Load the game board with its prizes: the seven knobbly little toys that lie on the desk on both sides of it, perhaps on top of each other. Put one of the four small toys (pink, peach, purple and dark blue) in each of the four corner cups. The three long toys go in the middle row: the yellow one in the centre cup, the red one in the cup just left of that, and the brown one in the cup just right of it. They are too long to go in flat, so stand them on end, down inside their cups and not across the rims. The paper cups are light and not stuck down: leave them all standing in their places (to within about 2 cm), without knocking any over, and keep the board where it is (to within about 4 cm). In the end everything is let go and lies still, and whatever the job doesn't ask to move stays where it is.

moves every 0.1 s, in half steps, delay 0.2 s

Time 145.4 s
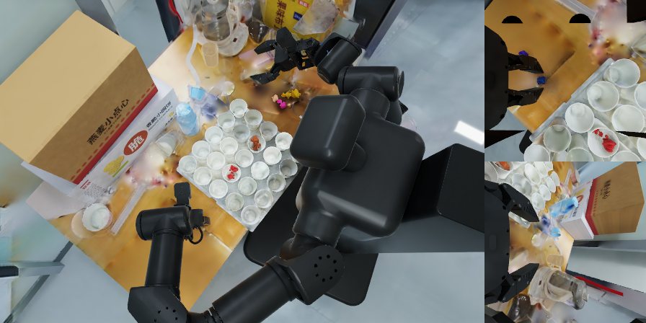C574 R508759417419557512515501599108e621747361 L463792277500600500599499510041e471676214

L502518499
L502512499
L500506500500500500460
L500504500500500500460
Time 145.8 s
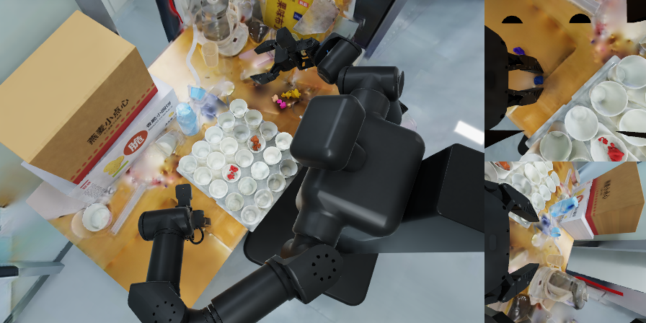C574 R508759417419557512515501599108e621747361 L463797276501600500599499510041e470678216

L500502500500500500469
L500502500500500500475
L500502500498500501475
L500502500498500501475
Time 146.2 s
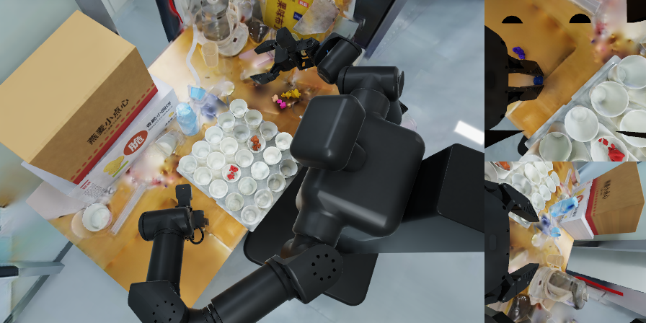C574 R508759417419557512515501599108e621747361 L463797277501600500599499511026e470679216

L500488500
L501474497
L500438500
L499410503
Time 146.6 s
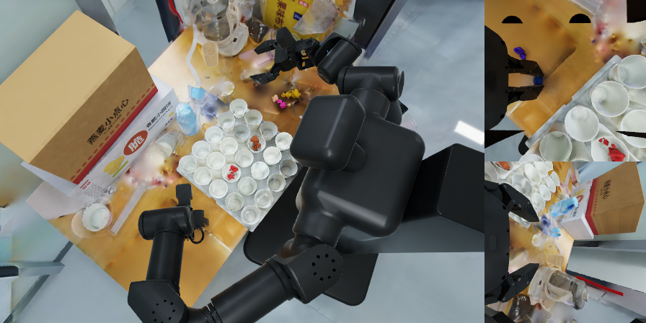C574 R508759417419557512515501599108e621747361 L463796276501600499599500511026e470678216

L493438508
L495478507
hold
hold
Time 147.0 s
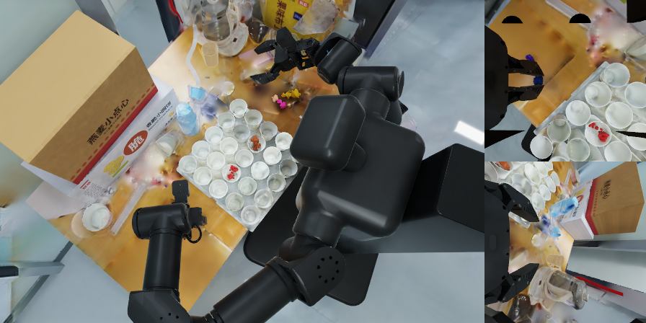C574 R508759417419557512515501599108e621747361 L463784276500600500599500511026e472672213

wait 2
L504488500501510497490
L507478501502518495490
L523470506502526492490
L540468506502532490490
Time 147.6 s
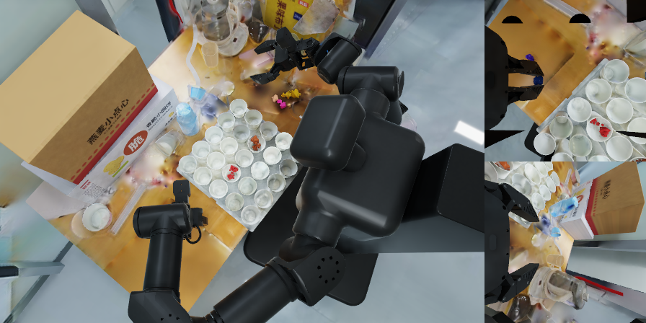C574 R508759417419557512515501599108e621747361 L464782276502600500600498506026e472672213

L558472508502532490490
L566476508502532490490
L547486507501522493490
L547490507500520496490
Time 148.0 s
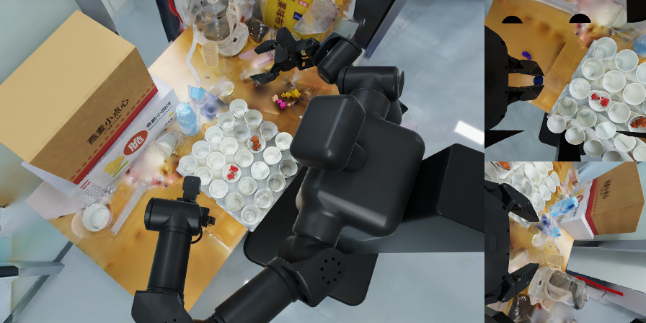C574 R508759417419557512515501599108e621747361 L473776278509600500598491484026e473668212

L561490508501526493490
L557490509501524493490
L554492508501522493490
L565494511501528493490
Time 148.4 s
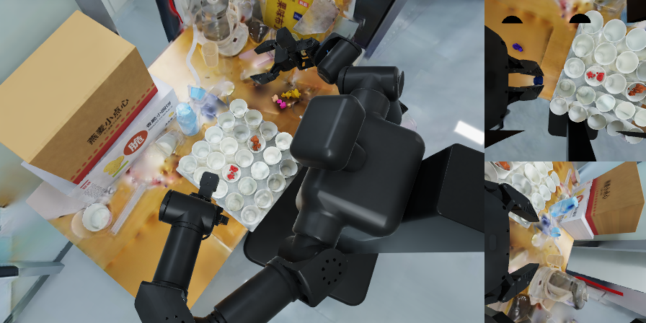C574 R508759417419557512515501599108e621747361 L484774279514599498594486468026e473666214

L552496509501524493490
L554498508501526493490
L566500508502530490490
L548502504500520491490
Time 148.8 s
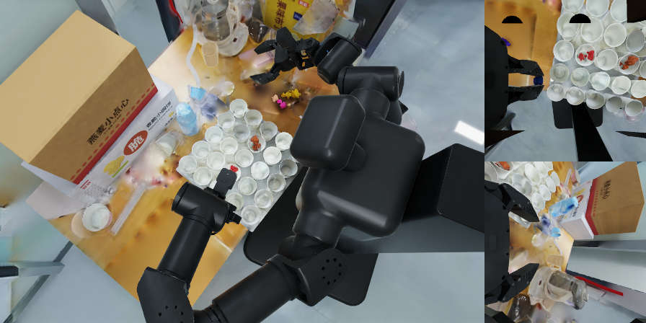C574 R508759417419557512515501599108e621747361 L495773281518598496586482452026e471664218

L536506504501520493490
L544506506502530490490
L551510502501536488490
L539514502501536488490
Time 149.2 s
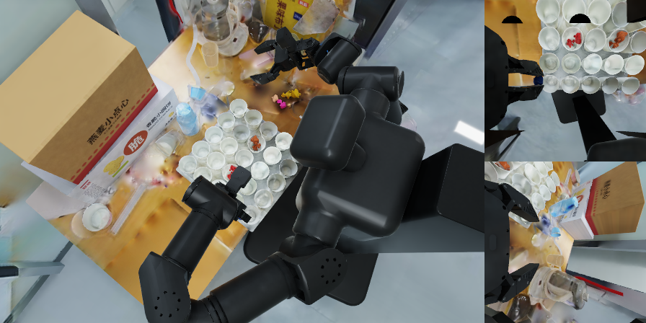C574 R508759417419557512515501599108e621747361 L505773283523597493575478437026e469664224

L529520498499526489490
L519524497499518494490
L510528497498510496490
L505532497
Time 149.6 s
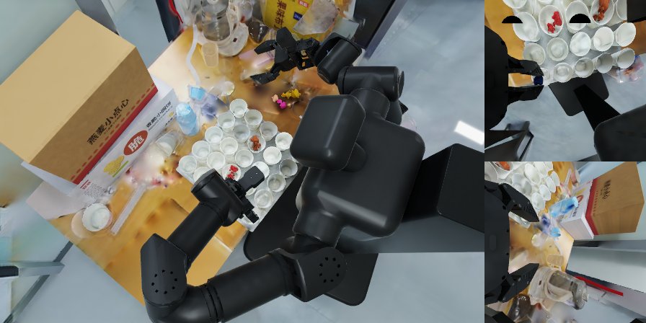C574 R508759417419557512515501599108e621747361 L512776283527595488557474422026e467665231

L502532499
L504528498
L502522499
L502520499
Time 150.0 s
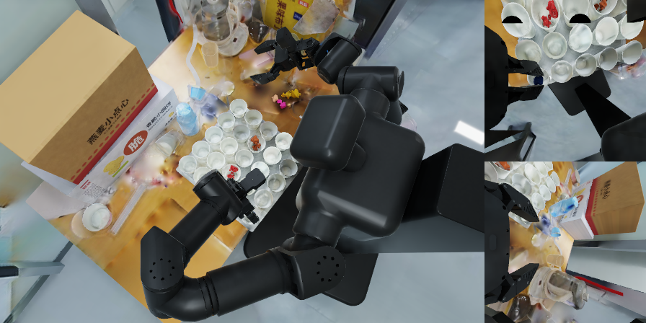C574 R508759417419557512515501599108e621747361 L512782283528595487555473421026e465668234

L502512499500500500514
L502504499500500500507
L500490500500500500505
L500480500
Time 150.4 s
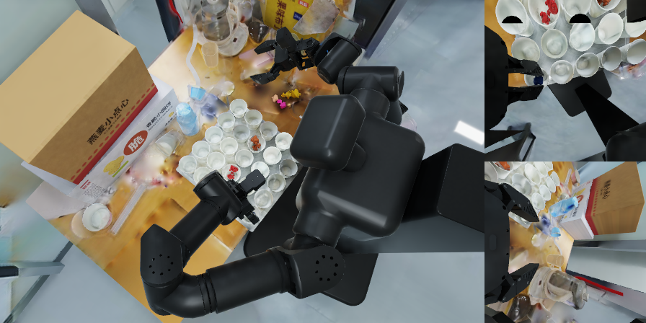C574 R508759417419557512515501599108e621747361 L512785283528595487555473421028e465670235

L500456500
L500436500
L497432504503500501509
L496438505503500501508
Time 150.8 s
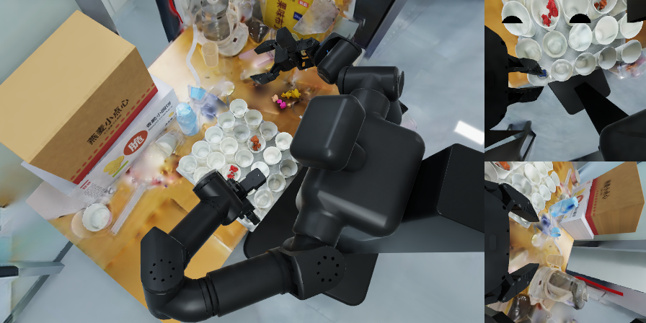C574 R508759417419557512515501599108e621747361 L513779283529595486555472421032e466666233

L497464504501500502506
L497490504
hold
hold
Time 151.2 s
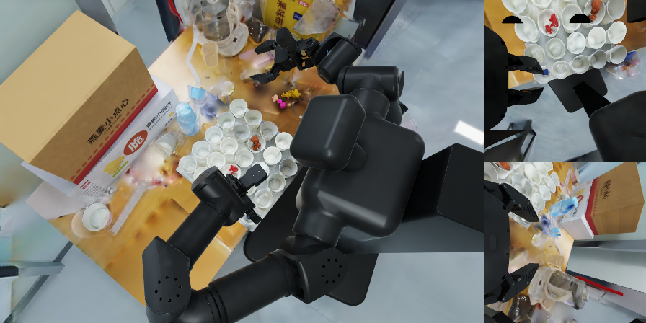C574 R508759417419557512515501599108e621747361 L513769283528595487555473421039e469660229

hold
L489502506503500501500e502502495
L457506521508494502500e505506479
L415510531513486507500e508512460
L371514530515480512500e514518445
L341518512516478517500e519522433
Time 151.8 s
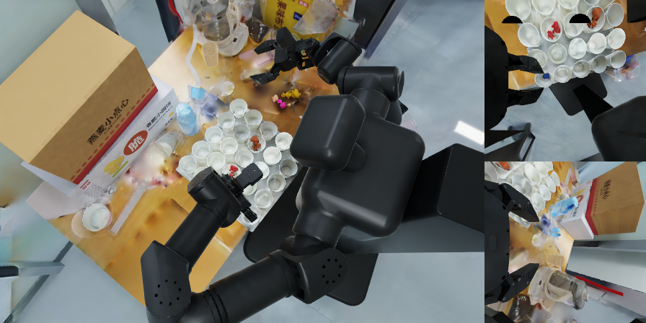C574 R508759417419557512515501599108e621747361 L506770286527596492557477421040e470661226

L322524481513476520500e524528426
L322530442507478521500e530532425
L334534409499480519500e533534430
L359536387495484516500e533534438
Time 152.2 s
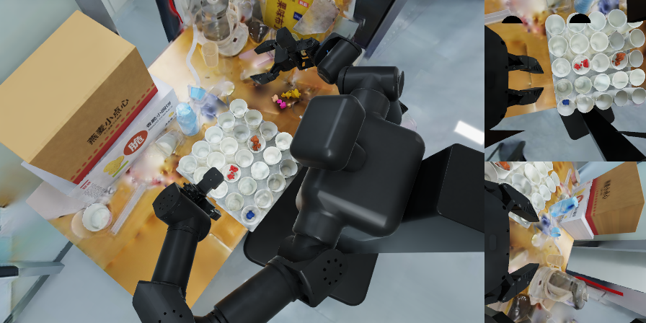C574 R508759417419557512515501599108e621747361 L473774286513599505569494428040e474666212

L391534383491486514500e531532447
L428530398490490507500e525526462
L462520436493494504500e516516478
L487508471e506506490
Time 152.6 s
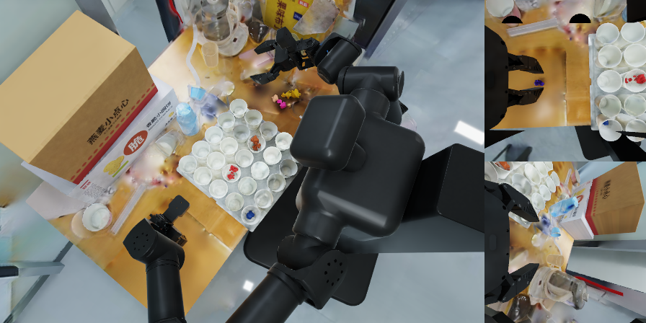C574 R508759417419557512515501599108e621747361 L446781265501600502576500435040e480672201

L499502494
hold
hold
hold
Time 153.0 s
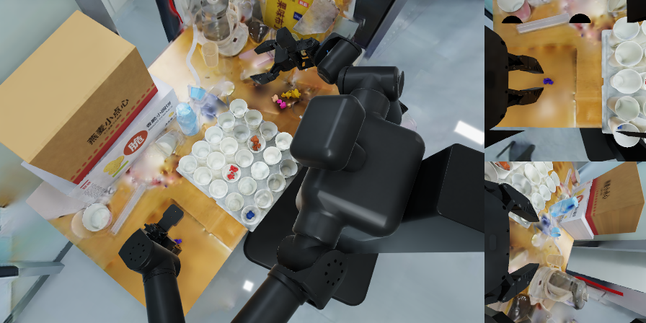C574 R508759417419557512515501599108e621747361 L443782259500600500578500437040e481674199

L501530497500490500500
L500560496502480499500
L505548493499486498500
L504534495
L499532503
L502532499
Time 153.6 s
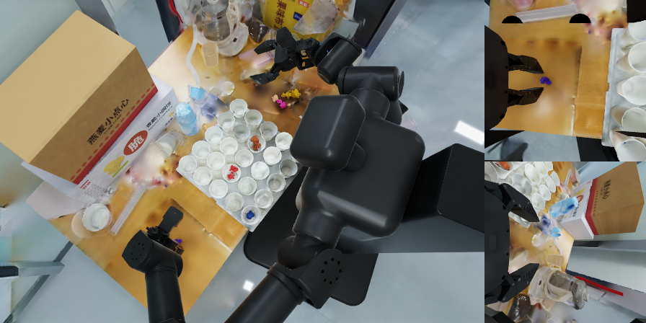C574 R508759417419557512515501599108e621747361 L443791259500600500583500444040e479676201

L502526499
L502518499
L502512499
L500504500499500498460
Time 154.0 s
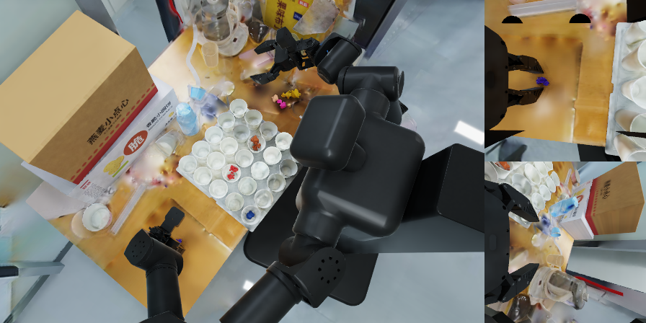C574 R508759417419557512515501599108e621747361 L443796259500600500583500444040e477678203

L501500502500500500460
L498500501500500500471
L500500500502500499478
L500500500500500500478
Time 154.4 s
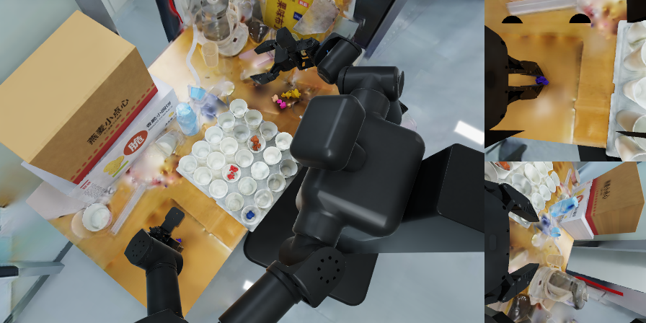C574 R508759417419557512515501599108e621747361 L443797259500600500583500445023e477678204

L500500500500500500478
L500486500
L500472500
L498438501
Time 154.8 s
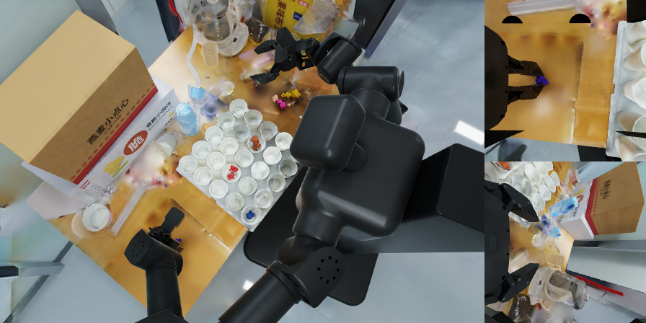C574 R508759417419557512515501599108e621747361 L443797259500600500583500445023e477678203

L498412501
L494440506
L496480505
hold
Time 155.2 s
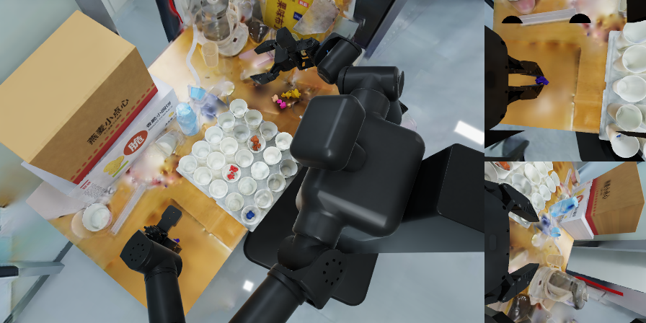C574 R508759417419557512515501599108e621747361 L443785258501600500583499444023e481675199

hold
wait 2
L502488508497508504490
L501476515497518506490
L505470543497524506490
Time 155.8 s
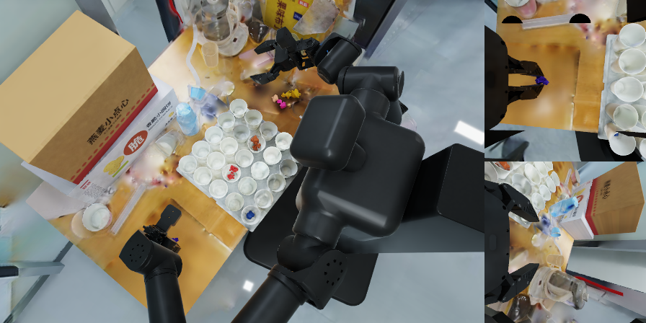C574 R508759417419557512515501599108e621747361 L443783259500600500583500444023e481674199

L507472560495524507490
L508476562497522506490
L509484561498520505490
L509488568497518506490
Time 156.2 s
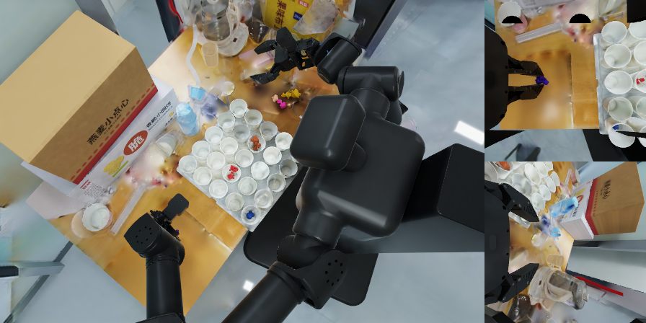C574 R508759417419557512515501599108e621747361 L443778267494600497573502431023e478670204

L512488573497520506490
L508494545499512503490
L507496544498510501490
L507496560497514504490
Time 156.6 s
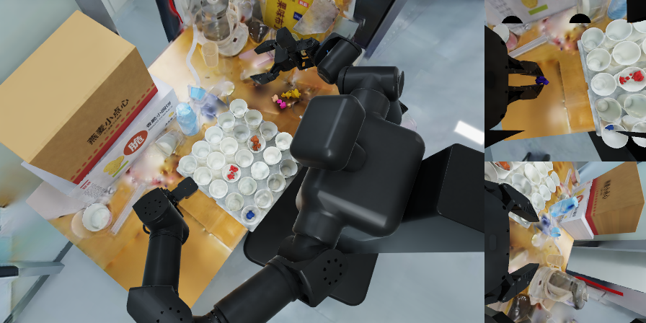C574 R508759417419557512515501599108e621747361 L445775280490599496563503423023e472665215

L508492575497518506490
L507496544497510504490
L506498546499510503490
L507498560497514504490
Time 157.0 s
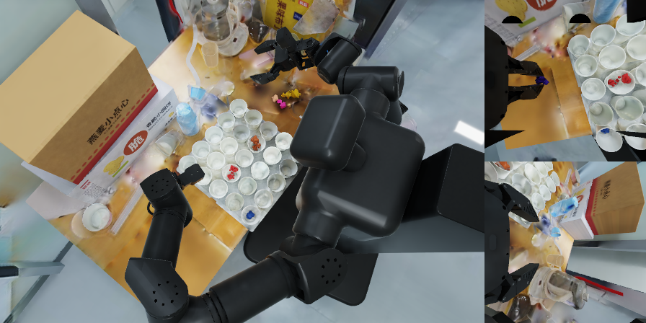C574 R508759417419557512515501599108e621747361 L447774291486599495556503417023e469663226

L509496577498518505490
L505498545499510503490
L507500544497510504490
L507502560496516505490
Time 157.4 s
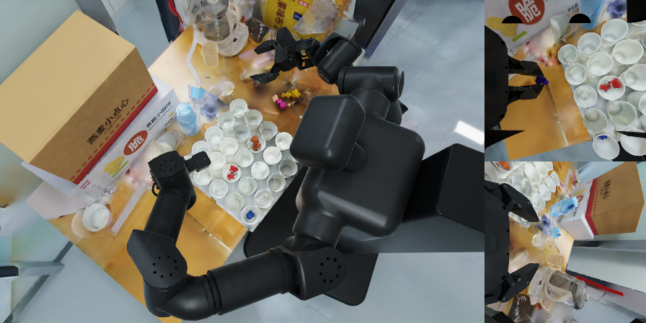C574 R508759417419557512515501599108e621747361 L448773302483598495547503412023e467662237

L512502575498520505490
L509504572497522506490
L510506574495526507490
L507504551497518506490
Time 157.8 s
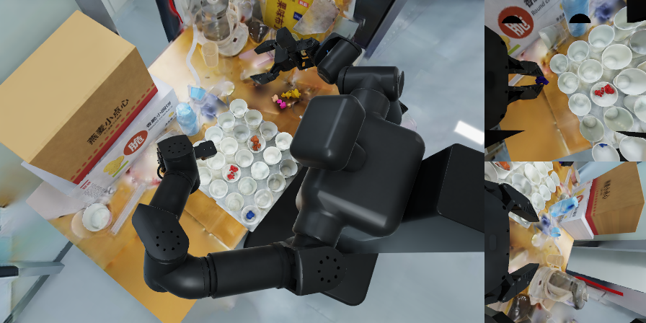C574 R508759417419557512515501599108e621747361 L449773314479598494537503407023e466662248

L506510542497520506490
L505514547496528509490
L506522537495524507490
L503526523496514505490
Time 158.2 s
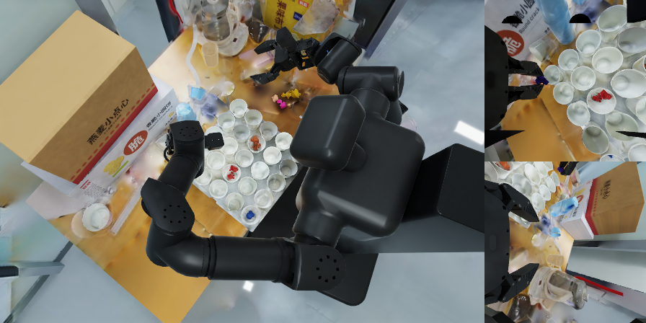C574 R508759417419557512515501599108e621747361 L450774325472596496520502402023e467663259

L503532510498506501490e494534510
L503536505e491540500
L504534500
L503528501
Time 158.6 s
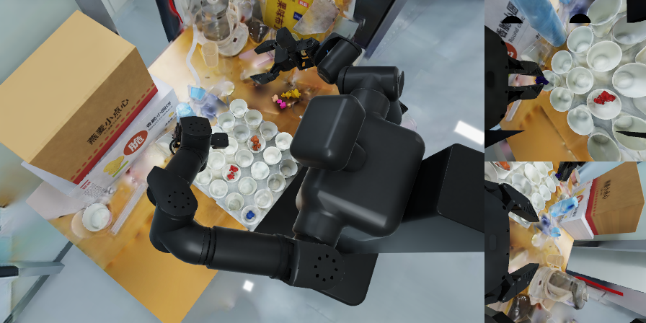C574 R508759417419557512515501599108e621747361 L451780330469595496511500401023e467667265

L501522502
L501522502
L501512502500500500514e494524494
L503504501500500500507e494520489
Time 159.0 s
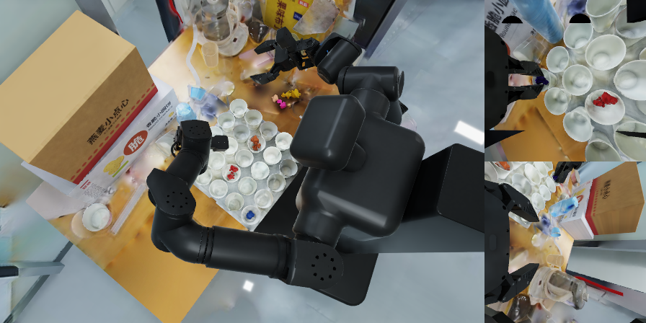C574 R508759417419557512515501599108e621747361 L451785330469595496511500401023e466671266

L504492503502500499505
L504480503
L501454502
L502436504
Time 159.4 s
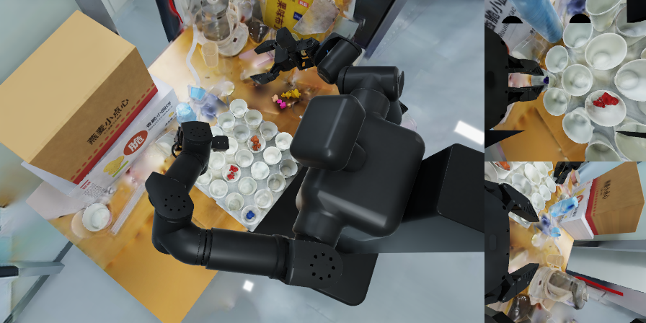C574 R508759417419557512515501599108e621747361 L451785329469595496511500401028e465673264

L500432504500500500540
L500436504500500500540e501476477
L500462504502502499540e500490482
L503488505502502499540
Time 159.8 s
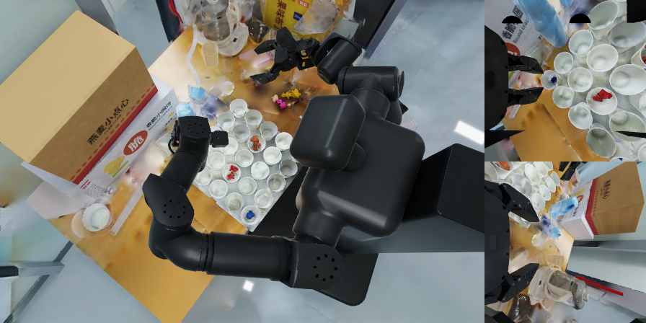C574 R508759417419557512515501599108e621747361 L451773329469595495511499401047e466667261

L503498501500500500540
L503500501500500500528
L501500502500500500515
L501500502500500500505
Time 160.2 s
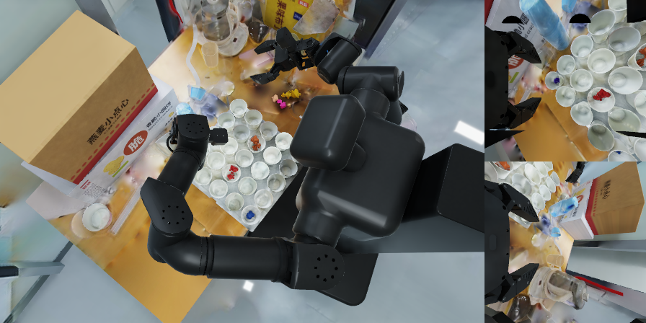C574 R508759417419557512515501599108e621747361 L451770330469595496511500401098e466666260

hold
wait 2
L476490476e499488478
L429470425e503464428
L402454382e509450393
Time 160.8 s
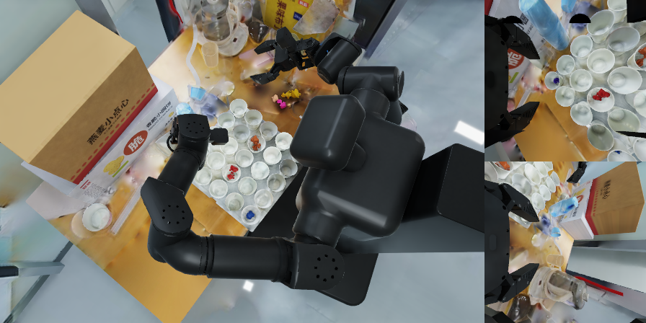C574 R508759417419557512515501599108e621747361 L451769329469595496510499401108e466665258

L423458398e513460409
L468480452e508482460
L494496489
hold
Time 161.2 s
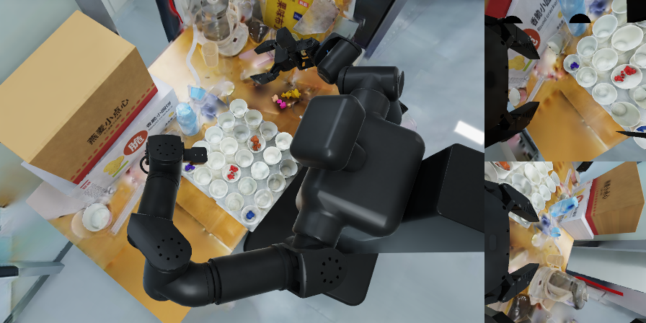C574 R508759417419557512515501599108e621747361 L436762311469595496511500401108e467658243

hold
hold
R499500498e500500504
R494498497502494499500e504496516
R488494490504488495500e506492537
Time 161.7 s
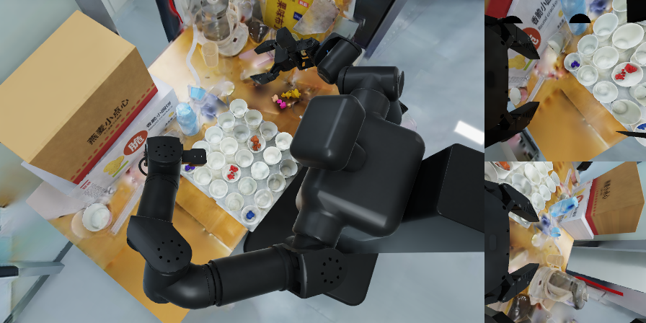C574 R508759417419557512515501599108e621747361 L436762311469595496511500401108e468658242

R483494484506484494500e508486554
R476492481508480494500e510480567
R479496477511476490500e510472583
R482498474510472485500e507462594
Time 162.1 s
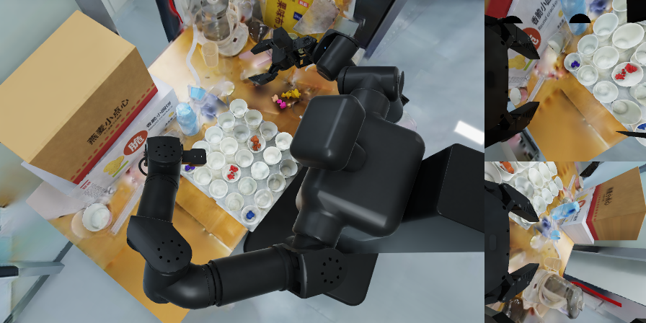C574 R506758415420559507506497600108e622745369 L436762311469595496511500401108e468658242

R485502472511470483500e502452603
R490504473515470481500e499440605
R498512471517470477500e493430606
R507516474517468473500e485420605
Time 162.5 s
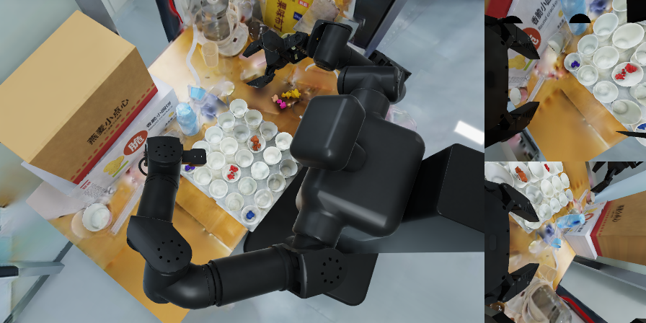C574 R502758409426567496485490598108e623736388 L436762311469595496511500401108e468658242

R518518479516470471500e478410600
R525518487518472470500e473402591
R535520493519474467500e467396583
R542520503521476466500e461392572
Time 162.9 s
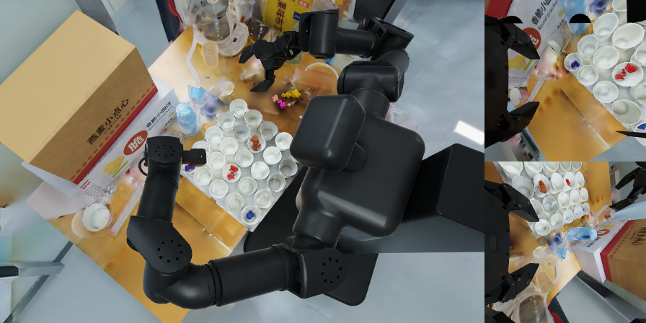C574 R504761403442581489462485591108e620719408 L436762311469595496511500401108e468658242

R545516512521478466500e458392558
R548512518521482466500e455394547
R549508524523486470500e455398535
R546502528522486473500e459406524
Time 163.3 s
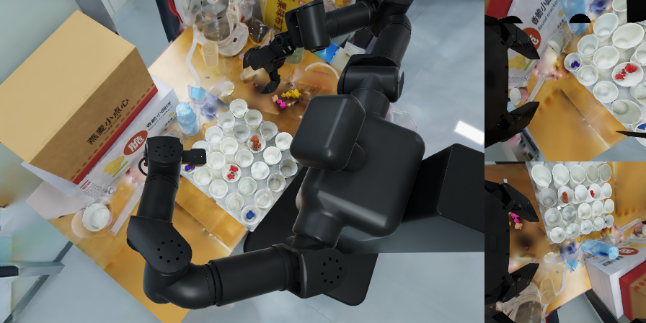C574 R513765403465593493443485581108e612698422 L436762311469595496511500401108e468658242

R545498526518488475500e461416516
R540496524516492478500e464430510
R533498519513494482500e469442505
R520494521511498487500e476456501
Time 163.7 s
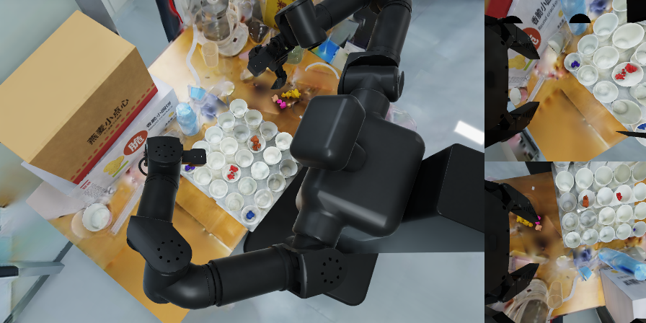C574 R523765407484599504433486573108e604680427 L436762311469595496511500401108e468658242

R513496511505498493500e487476500
R506498506e497490499
hold
hold
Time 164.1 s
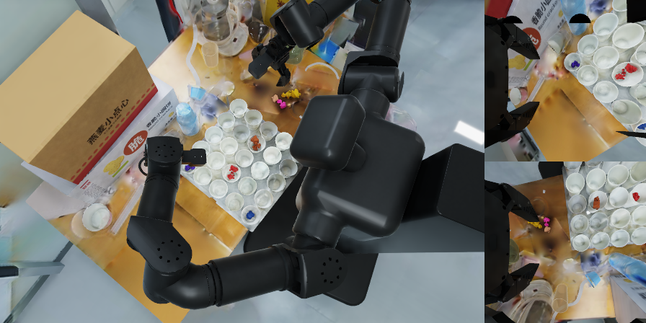C574 R527765410492599509431488571108e600672428 L436762311469595496511500401108e468658242

hold
hold
R503506494e496494500
R511518483495500498500e493488499
R522534468490502494500e491482500
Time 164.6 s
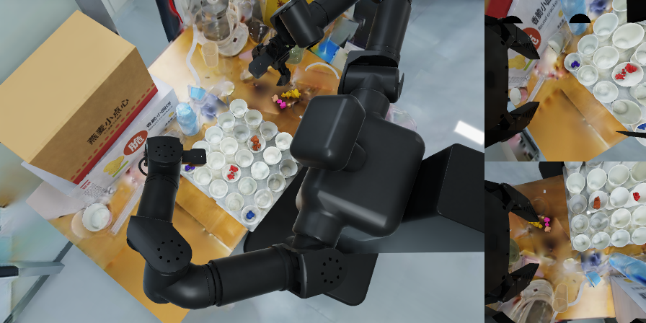C574 R527765410491599509431487571108e600672428 L436762311469595496511500401108e468658242

R532544463486510491500e487476498
R542548460484516491500e489468497
R551548468485526492500e494462494
R551542485487536493500e498458492
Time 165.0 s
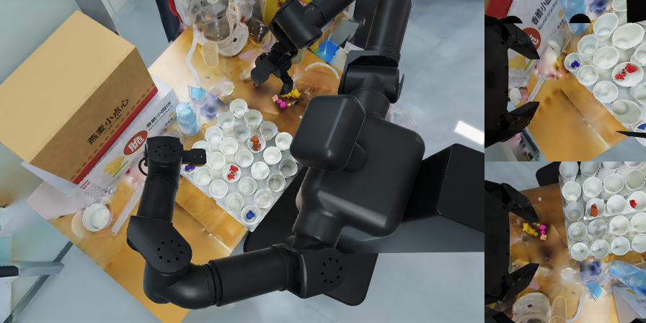C574 R531772403495600501433496574108e598668427 L436762311469595496511500401108e468658242

R550536505494546492500e499458489
R547528525501552493500e501460488
R547522541506554494500e507462487
R542514550509550495500e510468488
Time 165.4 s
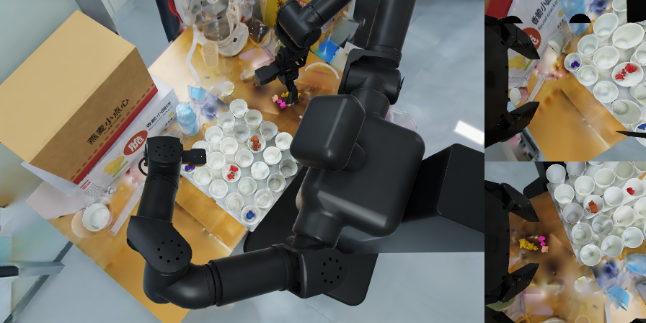C574 R541780399498600493457505590108e597660426 L436762311469595496511500401108e468658242

R537508548509540495500e508476489
R522504533508524498500e505484493
R508502516504510498500e501494497
R503500505
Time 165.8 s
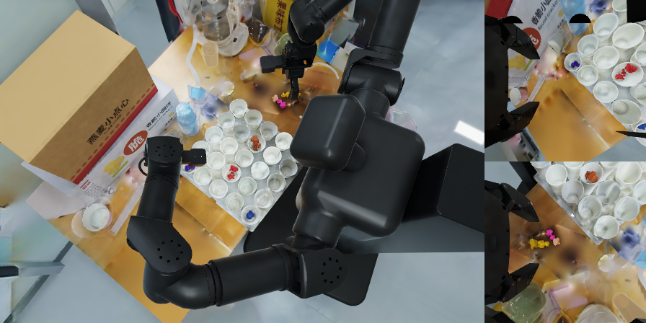C574 R548782408499600499487501599108e599654424 L436762311469595496511500401108e468658242

hold
hold
hold
R504508500500500500460
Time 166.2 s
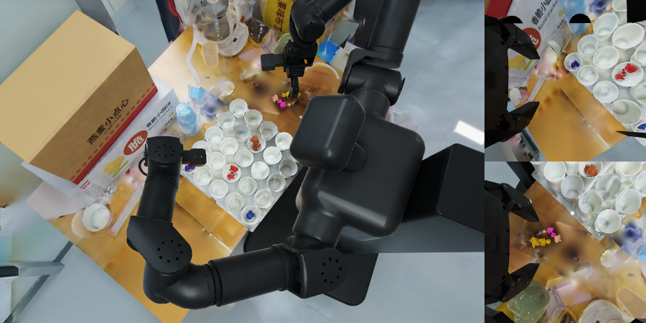C574 R549783409500600500489500599108e599653423 L436762311469595496511500401108e468658242

R506516499500500500460
R505520497500500500460
R504520498500500500460
R504522498500500500474
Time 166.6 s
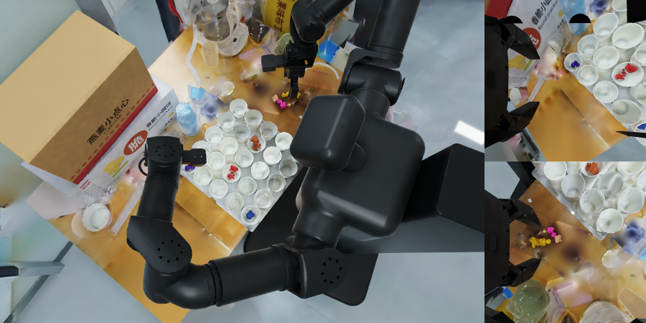C574 R550784409500600500489500599080e599654424 L436762311469595496511500401108e468658242

R502522499500500500484
R500520500500500500494
R498520501
R498528501
